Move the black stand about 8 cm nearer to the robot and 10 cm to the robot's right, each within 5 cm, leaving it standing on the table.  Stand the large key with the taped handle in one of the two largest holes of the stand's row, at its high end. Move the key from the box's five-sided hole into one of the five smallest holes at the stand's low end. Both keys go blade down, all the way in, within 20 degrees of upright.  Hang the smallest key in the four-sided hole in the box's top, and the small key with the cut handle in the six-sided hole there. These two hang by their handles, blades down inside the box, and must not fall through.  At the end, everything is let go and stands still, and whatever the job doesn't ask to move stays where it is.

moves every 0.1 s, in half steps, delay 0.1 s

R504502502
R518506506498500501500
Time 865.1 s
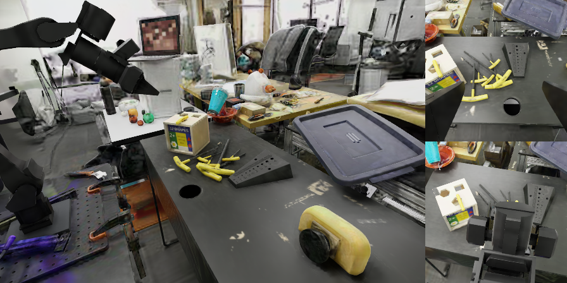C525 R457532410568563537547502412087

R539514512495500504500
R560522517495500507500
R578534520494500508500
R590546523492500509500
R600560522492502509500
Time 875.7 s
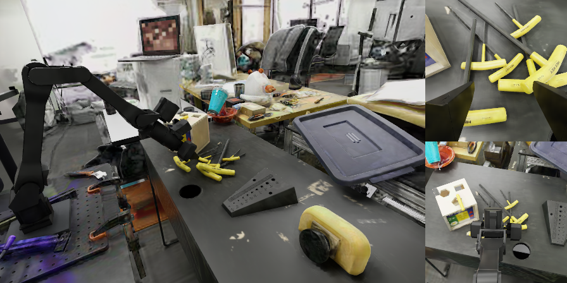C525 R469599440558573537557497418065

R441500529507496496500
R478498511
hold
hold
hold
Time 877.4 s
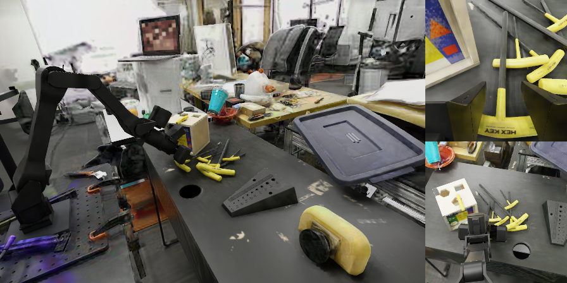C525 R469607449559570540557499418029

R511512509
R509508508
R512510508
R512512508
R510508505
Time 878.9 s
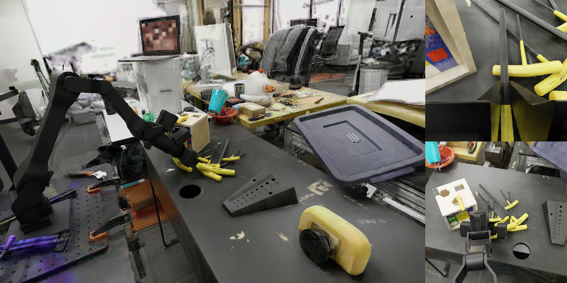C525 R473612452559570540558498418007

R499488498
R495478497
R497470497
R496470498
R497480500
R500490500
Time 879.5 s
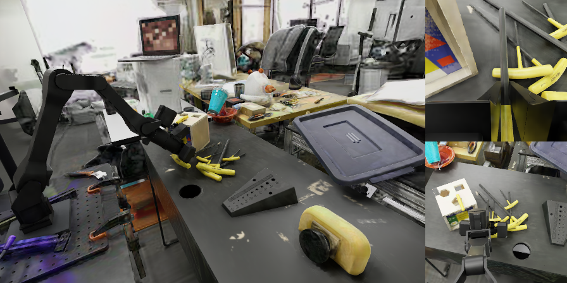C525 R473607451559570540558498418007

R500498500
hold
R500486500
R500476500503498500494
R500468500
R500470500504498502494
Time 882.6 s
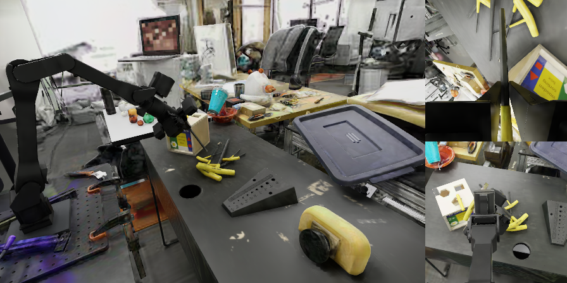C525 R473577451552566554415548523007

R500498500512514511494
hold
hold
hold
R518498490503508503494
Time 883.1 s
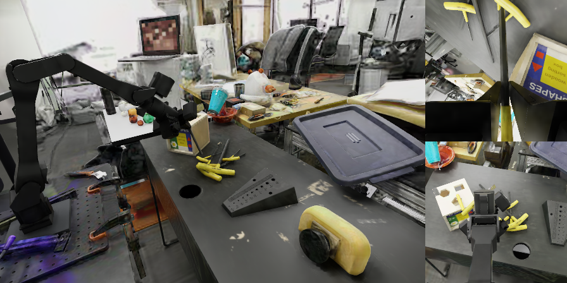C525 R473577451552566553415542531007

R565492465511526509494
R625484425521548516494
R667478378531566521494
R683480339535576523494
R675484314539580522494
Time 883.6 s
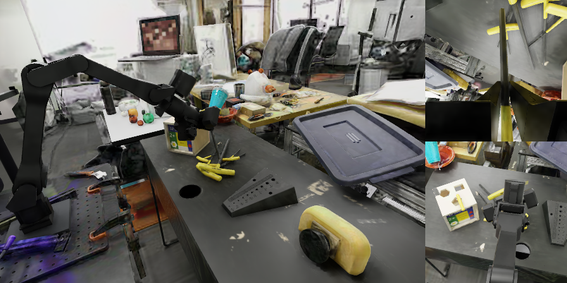C525 R504574429564565540433522571007

R647486309537574516494
R607492333530560511494
R562496391519536507494
R525500458508514503494
R505498493
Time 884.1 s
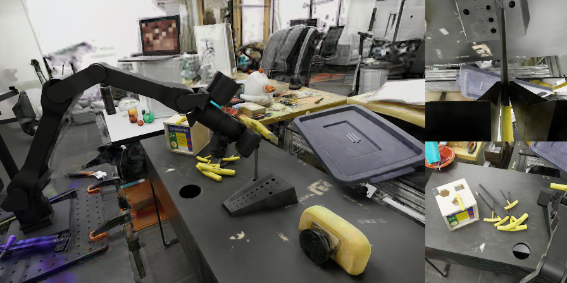C525 R527573395572565522471499596007

hold
hold
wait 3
R511500501
R523500502
R528500499
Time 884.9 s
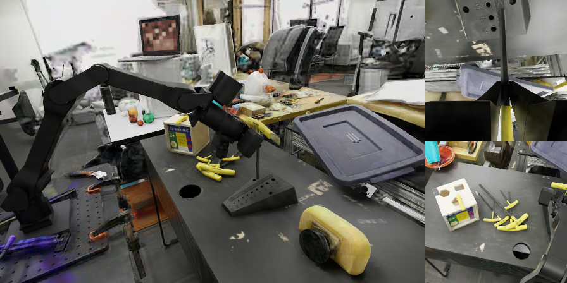C525 R529573396572565523470499595007

R527500501500500503494
R527498501
R527498501
R527502501
R528500499498500501494
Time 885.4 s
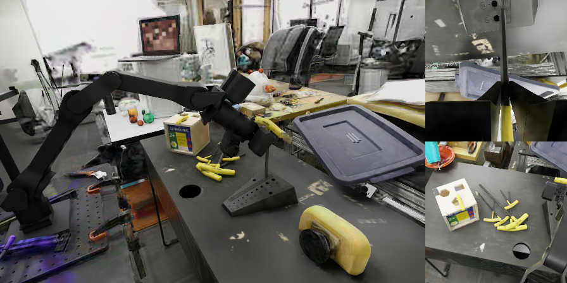C525 R536574397572566523470499595007

R525502502
R520502502
R510506499
R504508502
R503510500
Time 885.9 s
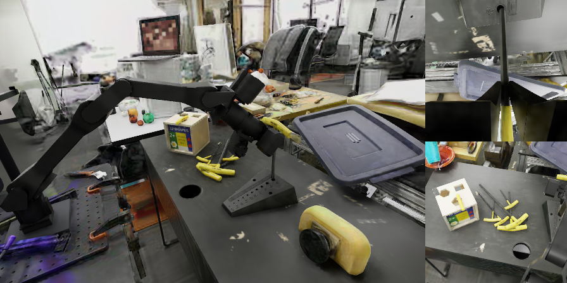C525 R540575397571567523470500595007

R504506499
R503504500
R503506500
R501510502
R500512500
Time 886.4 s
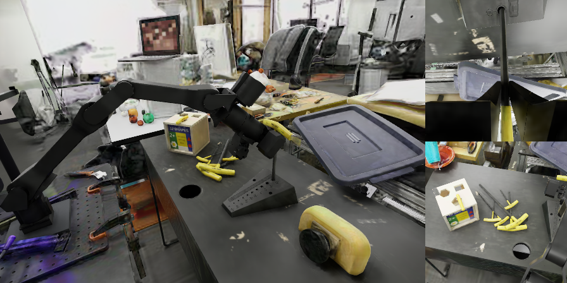C525 R541576397571567523470500595007

R499516498
R500516497
R500514500
R500514500
R500512500
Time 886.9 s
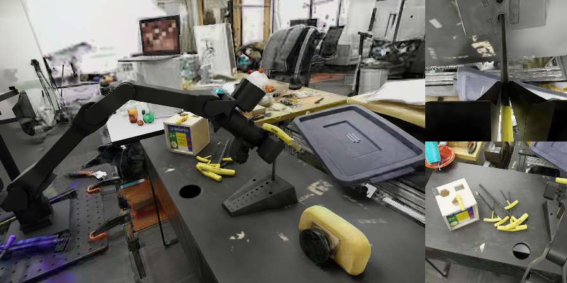C525 R541580397571567523470500595007

R500512500
R500510500
R500510500
R500510500
R500510500
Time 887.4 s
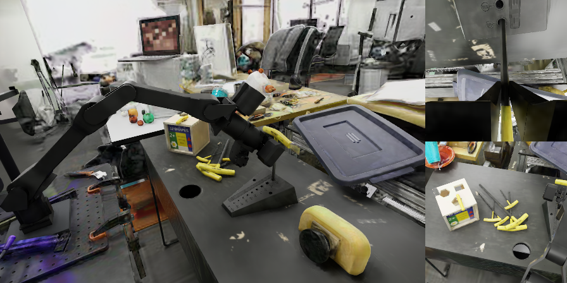C525 R541582397571567523470500595007

R500512500
R500512500
R500512500
R500512500
R500512500
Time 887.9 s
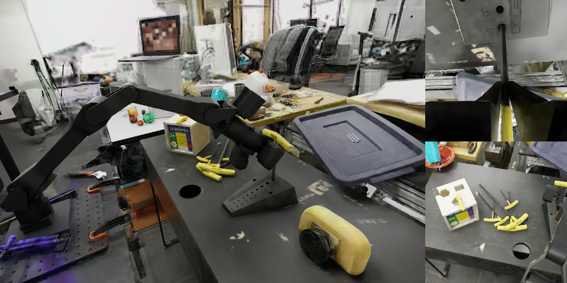C525 R541584397571567523470500595007

R500510500
R500508500
R500506500
R498504501
hold
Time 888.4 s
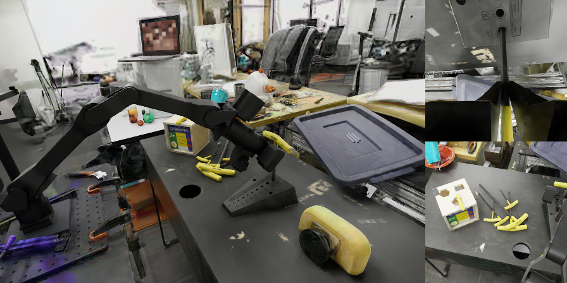C525 R541585397571566523470500595007

hold
hold
R499504498
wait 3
R500500500500500500515
R500500497500500500515
R493496498500500500523
R486490496500500500507
R482486494500500500513
R480482496500500500507
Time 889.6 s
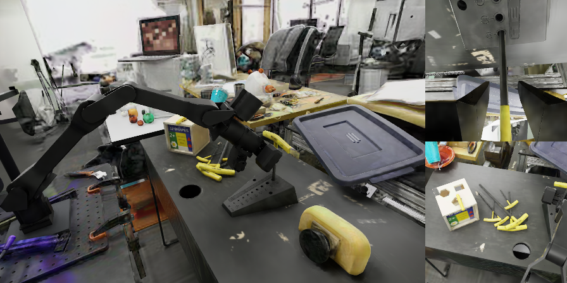C525 R538584396571567522470500595036

R480482496500500500509
R480484498
R482482500500498500505
R483480501
R484480506501498502500
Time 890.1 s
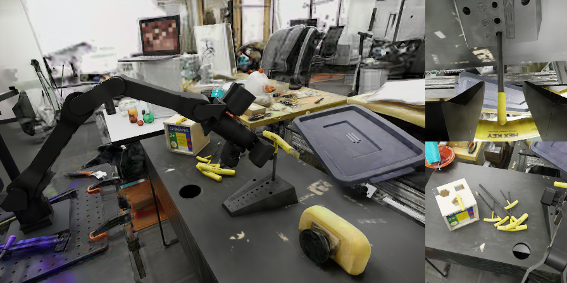C525 R534580396571567523469500595043

R483480504501498502500
R488488505
R497494503
R500498500
hold
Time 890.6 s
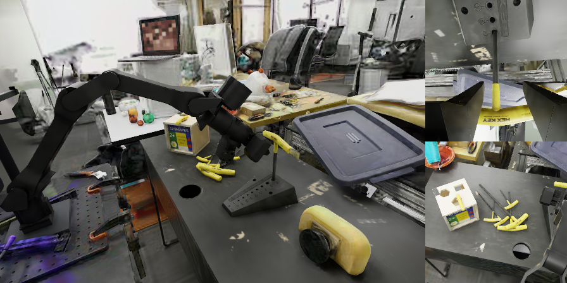C525 R532577396570568524469499595043

R490498522500494500500
R462490582498482501500
R416484654498464504500
R367480708497448505500
R325480726495440504500
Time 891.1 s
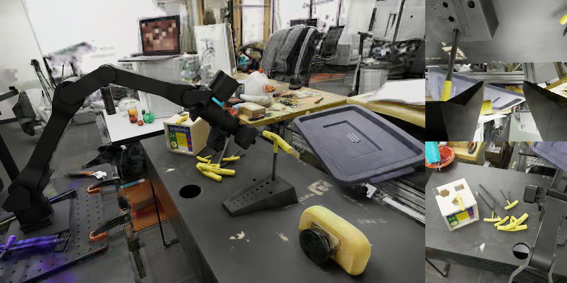C525 R512574429559570541444499583043

R295482712495438504500
R280486683495438504500
R293488640497444503500
R328494594497456503500
R393498550498474501500
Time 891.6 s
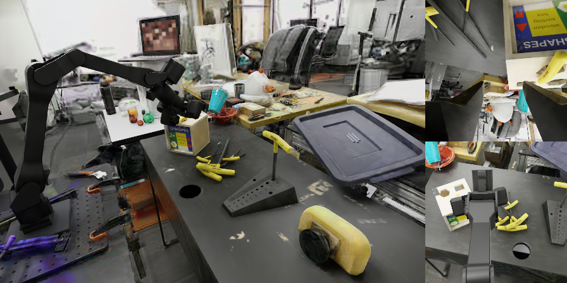C525 R467570465534572560414499551043

R457498518500490500500
R493498501
hold
hold
hold
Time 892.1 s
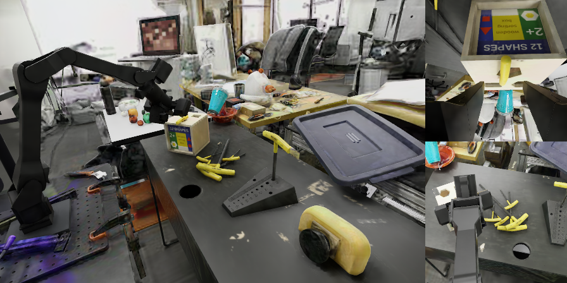C525 R461570467532572561412499547041

hold
R502506509500498500493
R507514518500496500493
R508518522500496500489
R508520522500496500500
R506512513
R505512512
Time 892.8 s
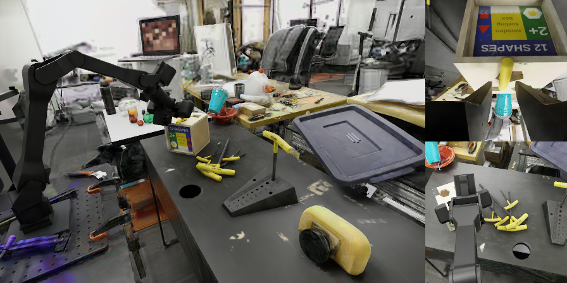C525 R463574471530572562410499544029

R506514513
R505512512
R503508510
R504506507
R504506505
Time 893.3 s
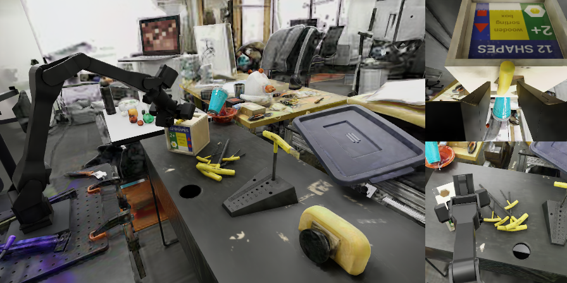C525 R464577473530572562410499544028

R503502503
R501502502500500500472
R501502502500500500472
R501502502500500500486
R500502500500500500491
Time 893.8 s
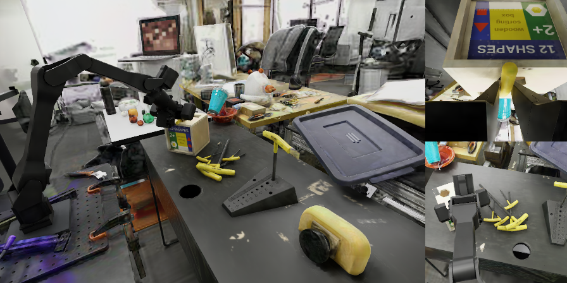C525 R464577473530572562410499544010

R500502500500500500491
R500500500500500500491
R500490503
R500480503
R501472507
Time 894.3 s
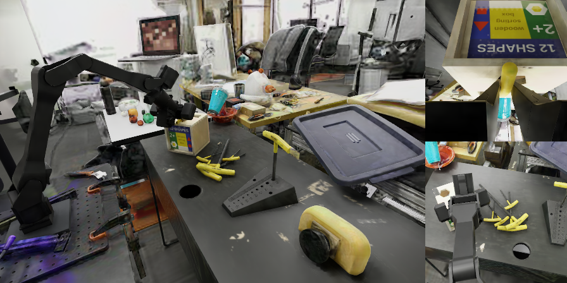C525 R464576474530573562410499544010

R499472511
R500472516
R497476515
R499486508
R501494502
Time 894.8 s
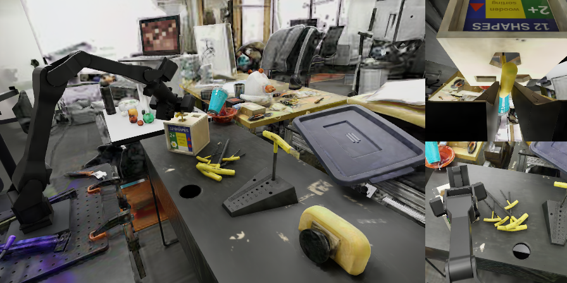C525 R464570477530572562410500544010

hold
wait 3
R503484500
R504442499502500499491
R505396496505502496491
R501370489506502495491
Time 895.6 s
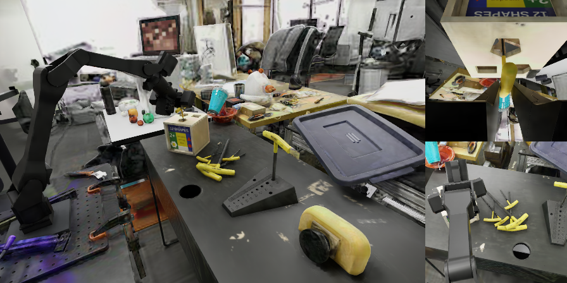C525 R465557477531571563410500544010

R494378481506502495491
R493418482
R495466491
R499494498
hold
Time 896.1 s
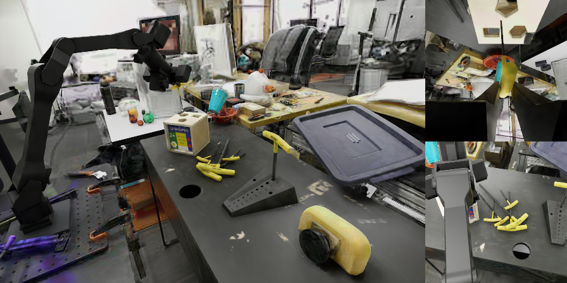C525 R464543475533569564411501545010

hold
hold
R513506491500504500491
R553520463498514501491
R603540423497528503491
R643558381495542504491
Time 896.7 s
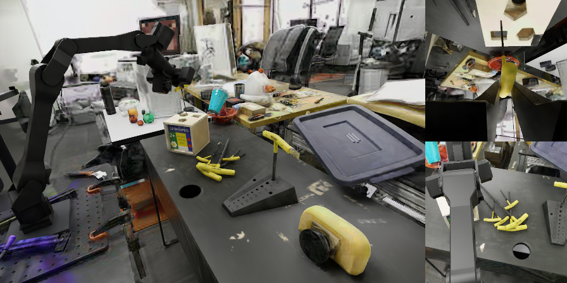C525 R478548464540570559417500556010

R662572341495552507491
R661582307497558508491
R648584279497560508491
R625584267497558508491
R595578272498554507491
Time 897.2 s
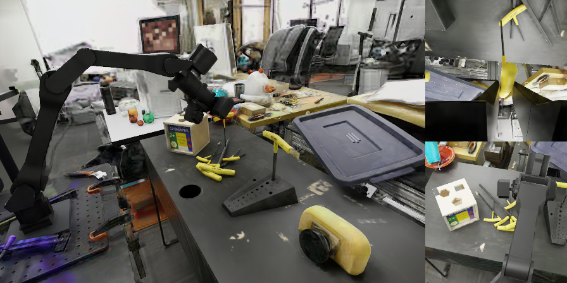C525 R511566418557575534450499587010

R564568298498548507491
R536554345498536504491
R517532406500522503491
R506514464500508500491
R502502496
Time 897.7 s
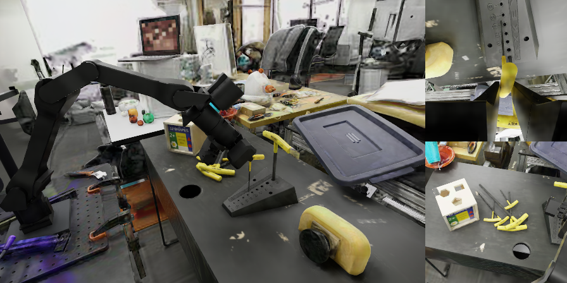C525 R520577384562577516476499597010

R498500501
hold
hold
hold
hold
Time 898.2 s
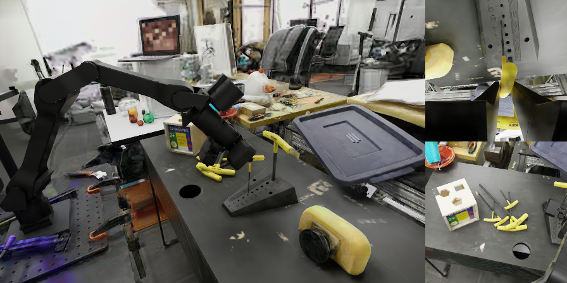C525 R520577385562577516476499597010

hold
R500506503
R498512507
R495512504
R498510501
R498510501
R501506502
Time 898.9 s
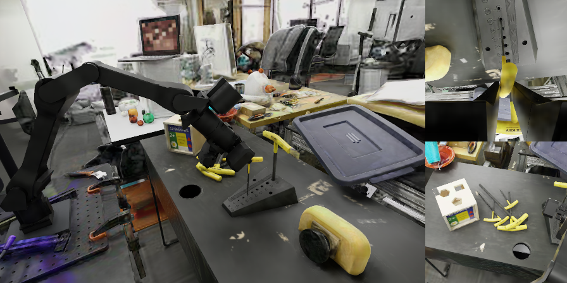C525 R520580386562577517475499597010

R501506502
R501506502
R503506500
R502508499
R502510499
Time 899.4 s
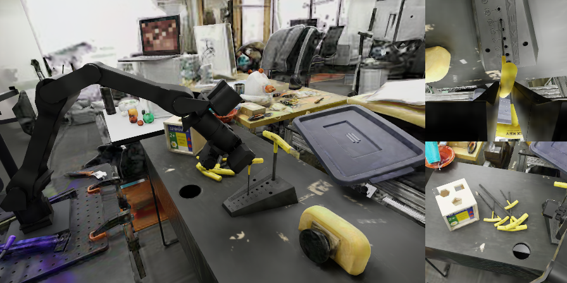C525 R520581386562577517475499597010

R498514501
R500510500
R499510498
R499512498
R500510500
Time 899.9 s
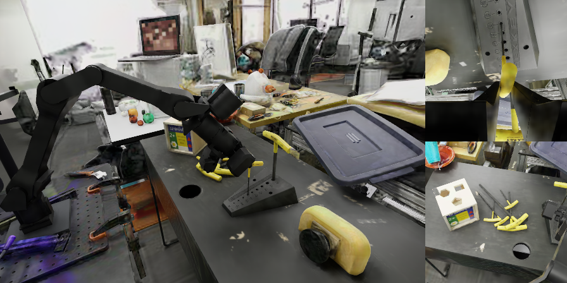C525 R520583386562577517475499597010

R501508502
R500510500
R500510500
R500510500
R500510500
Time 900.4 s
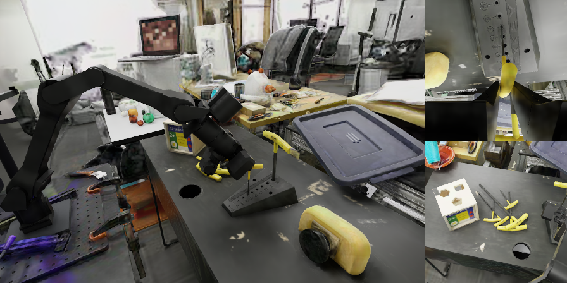C525 R520585386562577517475499597010

R500510500
R500504500
hold
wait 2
R500502500501500502515
R500500500501500502515
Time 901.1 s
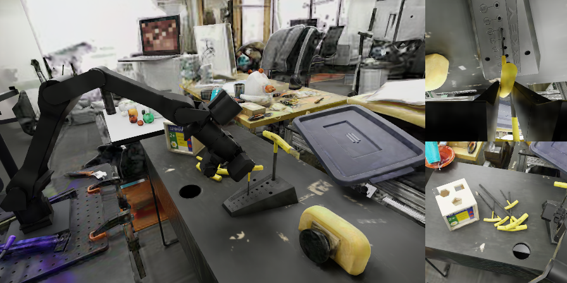C525 R520586386562577517475499597010

R495490497500500500526
R489484496500500500509
R485478495500500500518
R483476496500500500510
R483474499497498500516
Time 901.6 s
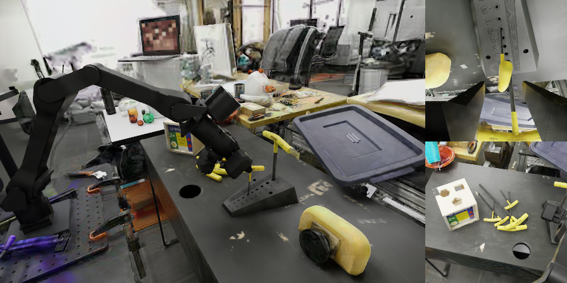C525 R517582385562577516476499597050

R483476499497496500508
R487478506489484499506
R489478512482474497500
R490478516478468495500
R490478519478466493500
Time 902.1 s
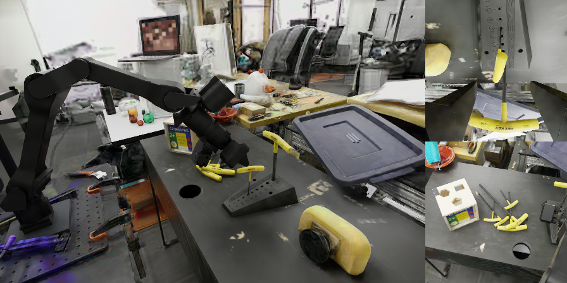C525 R514577387560578518461509592059

R492478518478466493500
R492480518479468494500
R495488512457446487500
R498494504436422478500
R500498500425410474500
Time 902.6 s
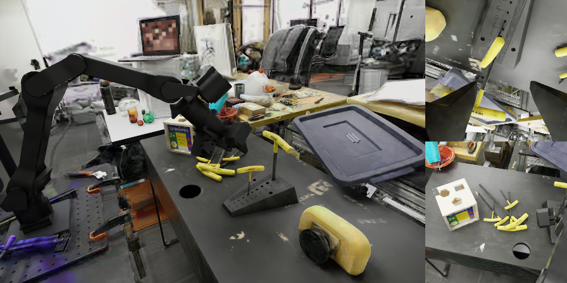C525 R513573390559578521429538559059

R500498500427412476500
R500498500427414476500
R500498500427412476500
R500500500425410474500
R500500500427412476500
